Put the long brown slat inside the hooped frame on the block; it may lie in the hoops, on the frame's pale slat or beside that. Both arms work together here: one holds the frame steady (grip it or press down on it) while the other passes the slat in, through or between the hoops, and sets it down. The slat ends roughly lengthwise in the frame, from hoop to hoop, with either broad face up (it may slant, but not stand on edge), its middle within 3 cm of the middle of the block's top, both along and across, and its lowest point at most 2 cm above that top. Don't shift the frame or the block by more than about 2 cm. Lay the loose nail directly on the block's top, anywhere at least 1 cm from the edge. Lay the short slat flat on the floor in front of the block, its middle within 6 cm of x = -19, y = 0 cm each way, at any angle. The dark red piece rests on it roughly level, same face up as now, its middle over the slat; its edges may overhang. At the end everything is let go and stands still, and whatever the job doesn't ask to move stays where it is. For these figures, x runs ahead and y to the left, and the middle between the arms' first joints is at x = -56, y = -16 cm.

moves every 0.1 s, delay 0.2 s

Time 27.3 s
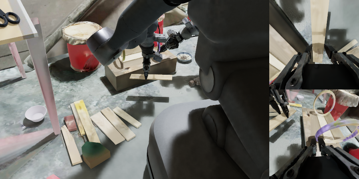C540 R535693570422562491469474591007e635609505 L519699526501600500493500400041e477611446

L503481531500505501490
L502491516e500489517
L499496506e496492507
L495499500
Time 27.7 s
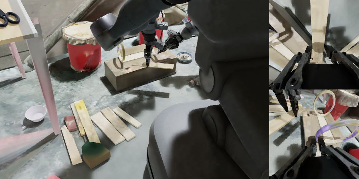C540 R535693570422562491469474591007e635609505 L521692538501600500486500401041e478606458

L497499501
L498499501
L498499501
L499499501
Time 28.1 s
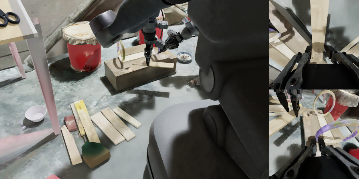C540 R535693570422562491469474591007e635609505 L520692538501600500486500401041e477605460

hold
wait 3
L496499515500504500490
L492497529500508500490
L493497524501505500490
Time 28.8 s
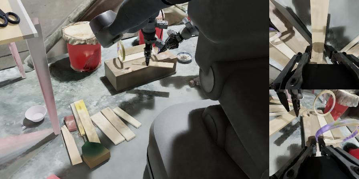C540 R535693570422562491469474591007e635609505 L519692540500600500483500401041e478604461

L491498523501504500490e498481521
L489499528500507500490e501477528
L480496535500507502490
L476499526500500501490
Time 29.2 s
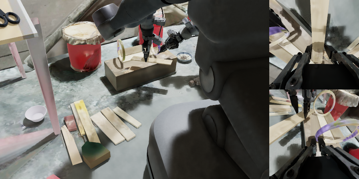C540 R535693570422562491469474591007e635609505 L516691551501600501473501404041e479600469

L471500519500493500490
L472500513499493500490e497486509
L472499514500490500490e496485510
L466500514500487501490
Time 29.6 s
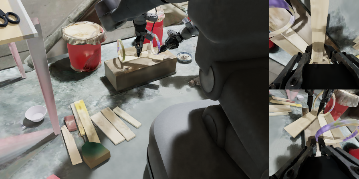C540 R535693570422562491469474591007e635609505 L507690559501600500478500403041e480595475

L474501508500491501490
L486501509500490501490
L493500514500487500490
L494500517501485499490e511492515
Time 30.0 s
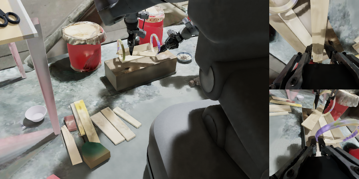C540 R535693570422562491469474591007e635609505 L497691563499600500492500400041e481591478

L494500517501484500490e511491515
L493501515500485501490
L498502515500485500490
L507507507500486500490
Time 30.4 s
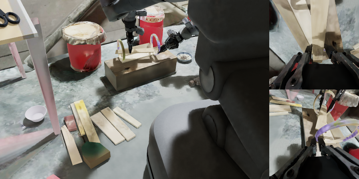C540 R535693570422562491469474591007e635609505 L495691569500600501514501401041e485590483

L515510500500490500490
L516509497499495499490
L514509498500497499490
L510509499500497500490
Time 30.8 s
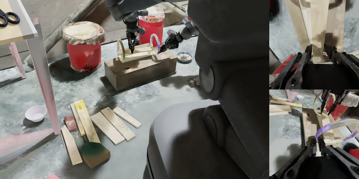C540 R535693570422562491469474591007e635609505 L499694571500600500529500404041e489591485

L509511497
L508507499500499500490
L502507499e499498501
L501508500e500497502
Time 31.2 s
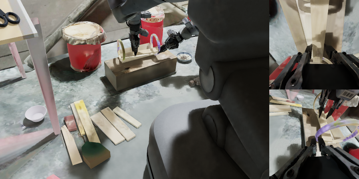C540 R535693570422562491469474591007e635609505 L502697570500600500532500405041e491592485

L497507500
L500507500
L501507500
L501505499500500500516
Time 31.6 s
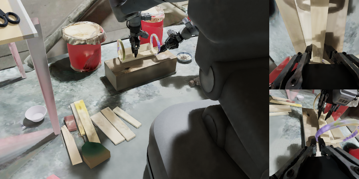C540 R535693570422562491469474591007e635609505 L502699570499600500533500405041e492592486

L501502499500500500516
L501501500500500499514
L502501500500500499505
hold
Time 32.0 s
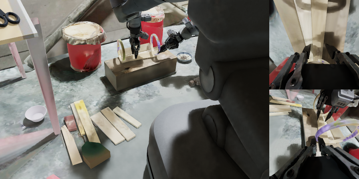C540 R535693570422562491469474591007e635609505 L502700570500600500532500405055e492592486

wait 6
R500500500500500500532 L500485499
R500500500500500500532 L500470497501499499500
R499499502501500500525 L500476500
R498498503501500500508 L504487488503498496500
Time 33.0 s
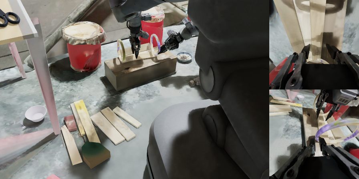C540 R536693569423562490469475592031e635610505 L502696569501600500534500406055e488592483

R498498502 L508492472504496492500
R499498502 L503493463504495491500
R499499501 L506494478503497494500
L509495479503497494500
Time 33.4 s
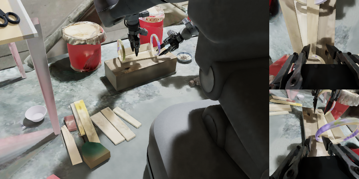C540 R536693570423563491469474591038e635609506 L502692560509599505540501409055e477593472

Re504496504 L508495472505494492500
Re504496504 L502498462505493491500
R503502500 L504498476502497494500
R507495501 L505499478503495495500
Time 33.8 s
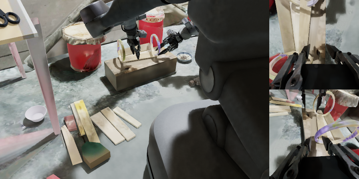C540 R535693570423563491468474591038e636609506 L504691549519597512548501412055e468596457

R512489501 L505499472505490493500
R512489501 L500504467503491495500
R516491502498504500500 L501505470504489496500
R523491503497508500500 L501506470506485495500
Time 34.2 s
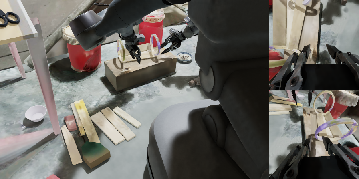C540 R540690571423563491469474591038e641609505 L505692539524595519558501418055e463599439

R525498505497511500500 L498511465504483495500
R518504504496513500500 L498511467504482496500
R514507502495513500500e520504489 L497511469504482497500
R516507503495513499500e520503489 L497512467504483498500
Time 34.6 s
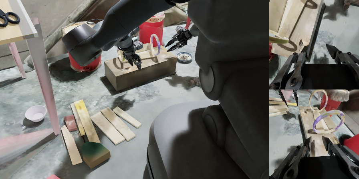C540 R549690574423564501483479596038e651611501 L504695529524591533577503436055e463601420

R518509503496513498500 L500512468504483496500
R515508502496513500500 L500511468504483496500e507496459
R516508502495513500500 L498511469504482497500e507494463
R517508503495513499500 L498511469503483497500
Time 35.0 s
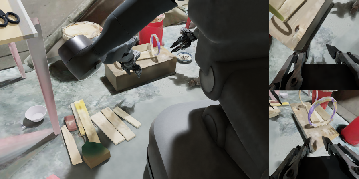C540 R557693577425566512503484599038e658613496 L502700517518588545591502459055e465600402

R516508504495513499500 L500511471502482497500
R516508503495513499500 L499510472501481498500
R517508503495513499500 L500509473500481498500e515501476
R516508503495513500500 L499509475499482498500e513500481
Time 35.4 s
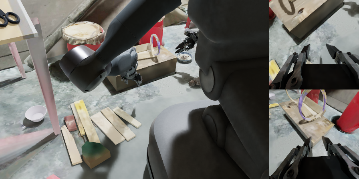C540 R565696580431568523522491597038e662615490 L500705505507586551599501486055e471600389

R515509503496513500500 L500509476499483499500
R516510502495514499500 L501509476498481499500
R512512501495514499500 L500508476498481499495
R507513502495513499500 L499507478498481499495e518505487
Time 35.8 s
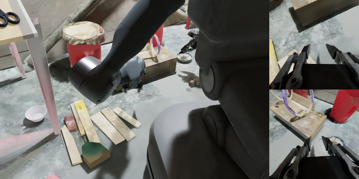C540 R573700583438571532542496591038e663618486 L499710494493587549599500514055e479603380

R500518500495512500500 L498508478498481499495e516504489
R497521501495513500500 L499508479499483499500
R496527500494514499500 L501510477498482498500
R493526500495512499500 L497509478498482499500
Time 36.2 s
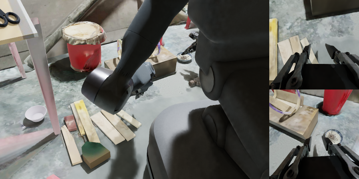C540 R577706586446574540559499581038e660621482 L497713484482589543591499540050e489606374

R493517498496507500500 L498505487499489499500
R496514498497506500500 L498505489499491500500
R497513500497507499500 L496504489499490500500
R494513497497505500500 L500505488499491499500
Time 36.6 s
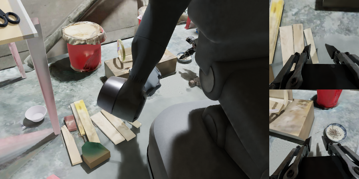C540 R576713588453576544569502572038e652624481 L496716478475590537582500558050e498608370

R494511497498504500500 L497503491499493500500
R497508498498503500500 L499502495500495500500
R495506497498502500500e500497506 L498502496500495500500
R496507499498503500500e501496507 L498503494499495500500
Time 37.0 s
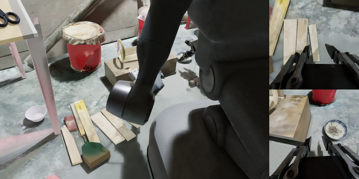C540 R575717588456578545574503567038e649625481 L496718474472590533575500566050e503610368

R497508499499503499500 L498503493500495500500
R496508498499503500500 L499503493500495500500
R494505497 L499502495499497500500
R497503497
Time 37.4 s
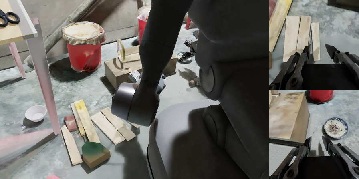C540 R575719588459579546577504563038e648624482 L496719471470591530570500571050e505610368

R497501498e504497505 L499499502
R497501498e504497505 L500499502
R498501498 L500499502
R498501498
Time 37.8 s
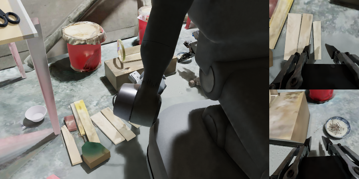C540 R574719588458578546578505563038e647624482 L496719470469591529570501572050e506610368

R498501498
hold
hold
hold
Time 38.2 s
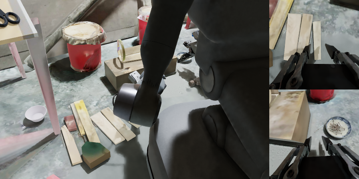C540 R574720588458579546578505563038e648624482 L496719470469591529570501572050e506610368

hold
R495508507500500499500 L497508504500499500500
R492515512501500498500 L495514506
R489516511501501498500 L495516504500498500500
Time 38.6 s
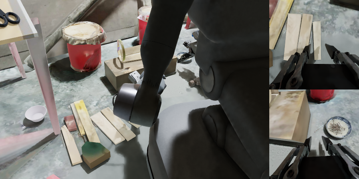C540 R574721589459579546578504563038e646624484 L495720471469591529569500572050e507611368

R495511505 L498510501
R497509504 L499509501
R496509506501500499500e490493513 L498510502
R494509505e489493513 L498510501
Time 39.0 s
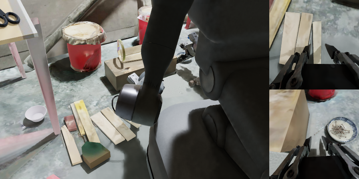C540 R571725593461579547579502562038e639622488 L494724473469591529568500573050e507613371

R496508504 L498508501
R498505502 L499505501
R498504501 L499505501
R497504501 L499507501
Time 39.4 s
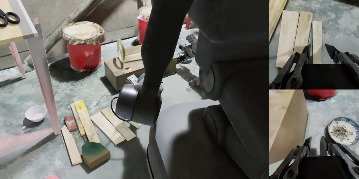C540 R569728595461579548579501562038e635620492 L493727474469591529568500573050e507615373

R496504501 L498508501
R496504502 L498508500
R498502501 L499505500
R499502499 L501503499
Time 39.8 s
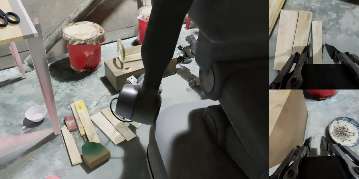C540 R569729596461579548579501562038e633619493 L492729475469591529568500573050e507615374

R499501498 L501501499
R499502498
R499501498
R499502498
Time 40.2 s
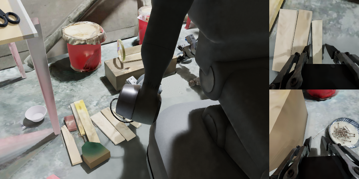C540 R568729596461579548578501562038e632619494 L492729475469591529568500573050e507616374

R499501498
R500501498
R500501498
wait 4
R500501499500500499487 L500500500500500500460
R500501499500500499487 L500500500500500500460
